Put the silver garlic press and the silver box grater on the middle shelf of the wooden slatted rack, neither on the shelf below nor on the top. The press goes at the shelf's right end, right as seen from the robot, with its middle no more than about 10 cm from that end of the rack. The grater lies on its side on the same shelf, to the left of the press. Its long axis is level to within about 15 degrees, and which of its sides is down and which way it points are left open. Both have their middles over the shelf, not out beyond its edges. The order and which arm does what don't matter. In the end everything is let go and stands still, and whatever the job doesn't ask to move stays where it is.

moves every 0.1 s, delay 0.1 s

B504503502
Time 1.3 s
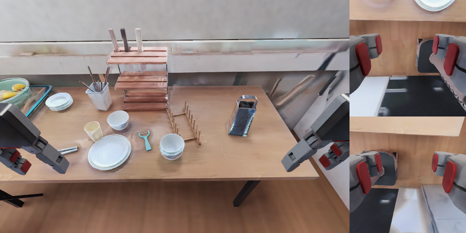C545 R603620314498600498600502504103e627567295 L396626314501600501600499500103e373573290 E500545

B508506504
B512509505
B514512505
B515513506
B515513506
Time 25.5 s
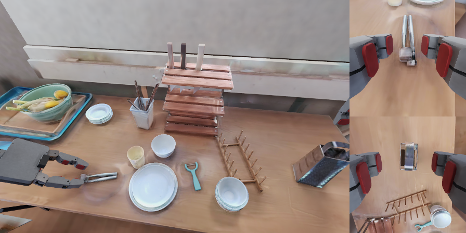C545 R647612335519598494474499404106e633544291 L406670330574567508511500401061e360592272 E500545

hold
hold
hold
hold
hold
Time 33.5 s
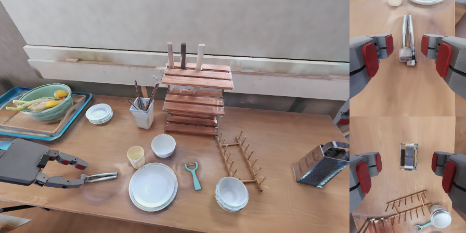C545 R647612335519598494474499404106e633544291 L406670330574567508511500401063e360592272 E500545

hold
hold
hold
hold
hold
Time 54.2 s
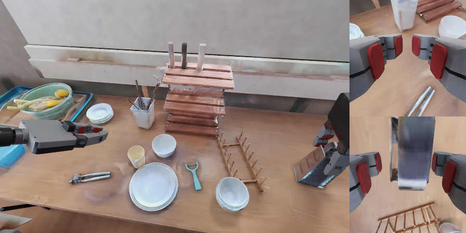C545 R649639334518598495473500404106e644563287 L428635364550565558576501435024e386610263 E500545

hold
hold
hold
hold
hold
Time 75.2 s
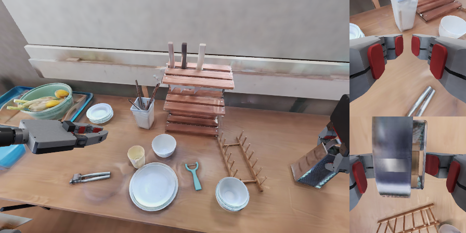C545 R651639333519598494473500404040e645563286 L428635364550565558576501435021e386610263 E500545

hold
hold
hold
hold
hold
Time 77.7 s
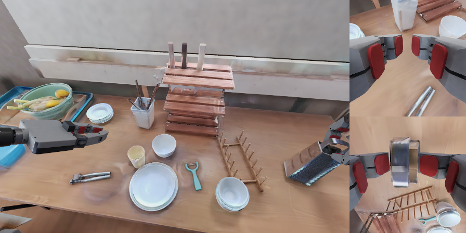C545 R648626333495600507466505406000e653560278 L428635364549565558576501435024e386610263 E500545

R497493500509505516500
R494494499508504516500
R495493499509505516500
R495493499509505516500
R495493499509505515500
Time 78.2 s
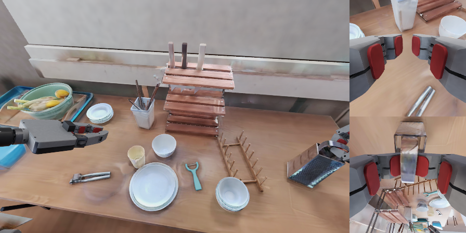C545 R644622333466591525456508410000e660567266 L428635364550565558576501435023e386610263 E500545

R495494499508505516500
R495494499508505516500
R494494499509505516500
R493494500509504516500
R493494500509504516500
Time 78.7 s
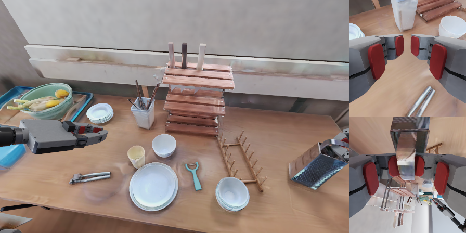C545 R641619333445572542447508416000e660577258 L428635364550565558576501435023e386610263 E500545

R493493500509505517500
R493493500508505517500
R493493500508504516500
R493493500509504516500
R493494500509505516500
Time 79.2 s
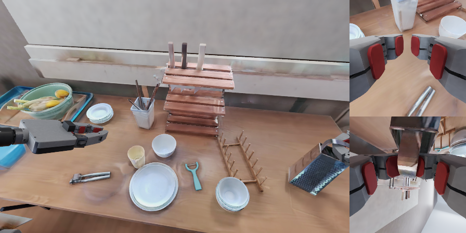C545 R637615333432548555439504421000e657586254 L428635364550565558576501435023e386610263 E500545

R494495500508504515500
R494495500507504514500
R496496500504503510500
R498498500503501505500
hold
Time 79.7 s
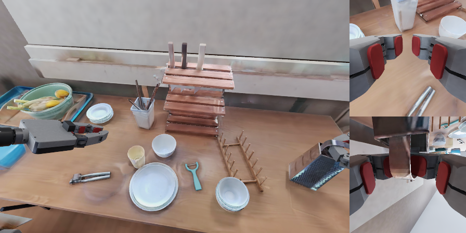C545 R634612333427524564434499425000e652593251 L428635364550565558576501435024e386610263 E500545

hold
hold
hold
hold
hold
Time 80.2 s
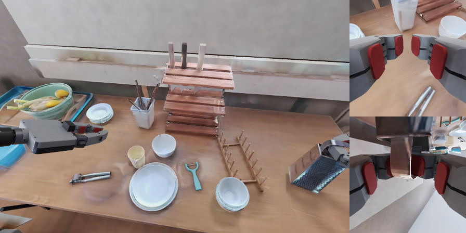C545 R634612333427523564434499425000e652593251 L428635364550565558576501435022e386610263 E500545

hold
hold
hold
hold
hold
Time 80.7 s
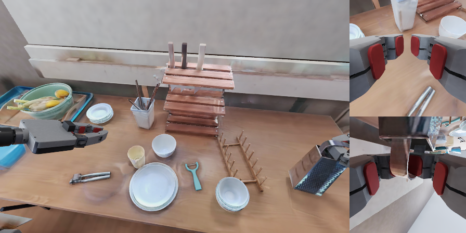C545 R634612333427523564434499425000e652593251 L428635364550565558576501435024e386610263 E500545

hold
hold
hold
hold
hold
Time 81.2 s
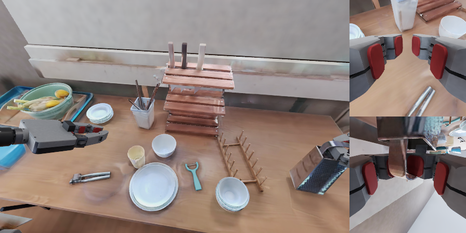C545 R634612333427523564434499425000e652593251 L428635364550565558576501435024e386610263 E500545

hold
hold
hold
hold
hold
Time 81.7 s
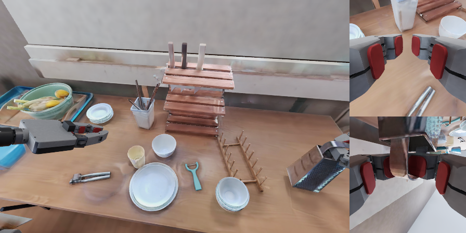C545 R634612333427523564434499425000e652593251 L428635364550565558576501435022e386610263 E500545

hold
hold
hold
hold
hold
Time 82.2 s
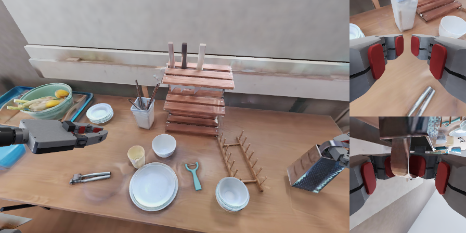C545 R634612333427523564434499425000e652593251 L428635364550565558576501435023e386610263 E500545

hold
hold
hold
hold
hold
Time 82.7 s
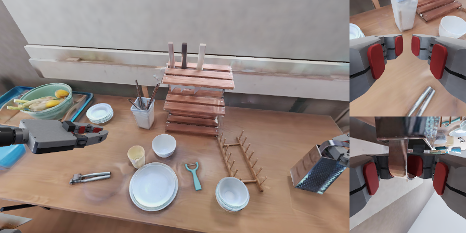C545 R634612333427523564434499425000e652593251 L428635364550565558576501435024e386610263 E500545

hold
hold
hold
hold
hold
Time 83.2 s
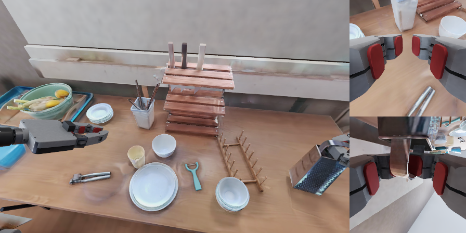C545 R634612333427523564434499425000e652593251 L428635364550565558576501435023e386610263 E500545

hold
hold
hold
hold
hold
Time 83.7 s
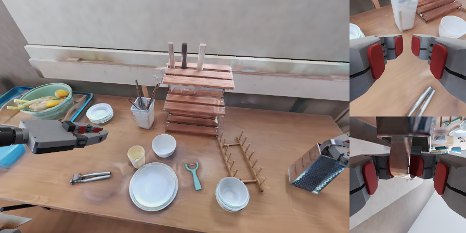C545 R634612333427523564434499425000e652593251 L428635364550565558576501435022e386610263 E500545

hold
hold
hold
hold
hold
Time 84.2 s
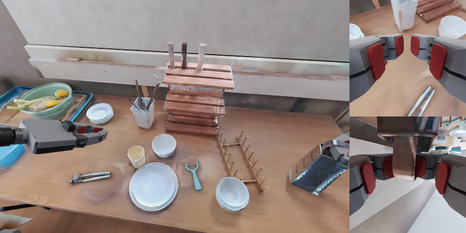C545 R634612333427523564434499425000e652593251 L428635364550565558576501435024e386610263 E500545

hold
hold
hold
hold
hold
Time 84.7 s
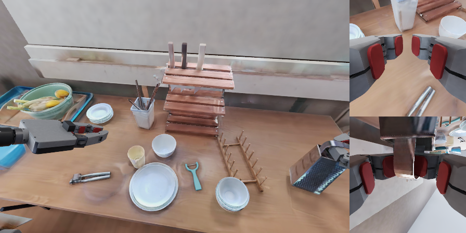C545 R634612333427523564434499425000e652593251 L428635364550565558576501435024e386610263 E500545

hold
hold
hold
hold
hold
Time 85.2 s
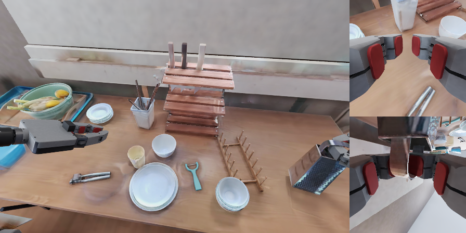C545 R634612333427523564434499425000e652593251 L428635364550565558576501435023e386610263 E500545

hold
hold
hold
hold
hold
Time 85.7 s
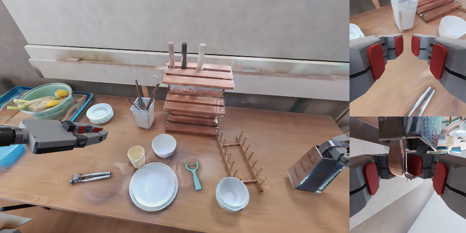C545 R634612333427523564434499425000e652593251 L428635364550565558576501435022e386610263 E500545

hold
hold
hold
hold
hold
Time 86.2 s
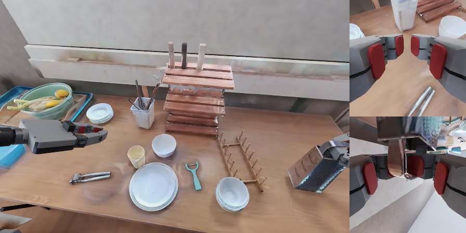C545 R634612333427523564434499425000e652593251 L428635364550565558576501435024e386610263 E500545

hold
hold
hold
hold
hold
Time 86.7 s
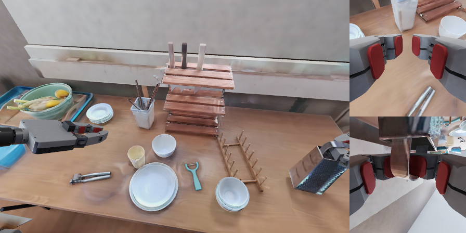C545 R634612333427523564434499425000e652593251 L428635364550565558576501435024e386610263 E500545

hold
hold
hold
hold
hold
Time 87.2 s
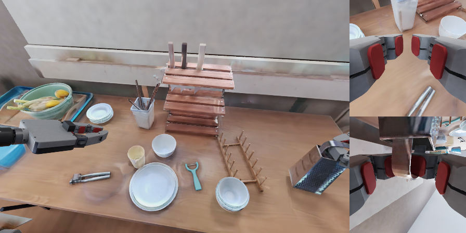C545 R634612333427523564434499425000e652593251 L428635364550565558576501435022e386610263 E500545

hold
hold
hold
hold
hold
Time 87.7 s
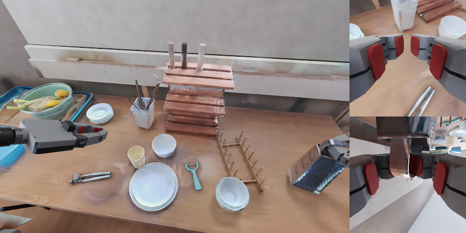C545 R634612333427523564434499425000e652593251 L428635364550565558576501435024e386610263 E500545

hold
hold
hold
hold
hold
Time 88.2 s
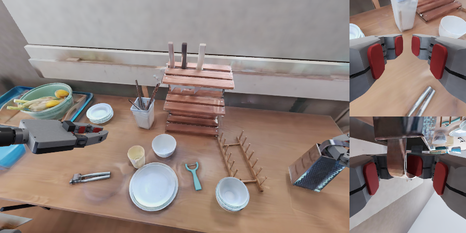C545 R634612333427523564434499425000e652593251 L428635364550565558576501435024e386610263 E500545

hold
hold
hold
hold
hold
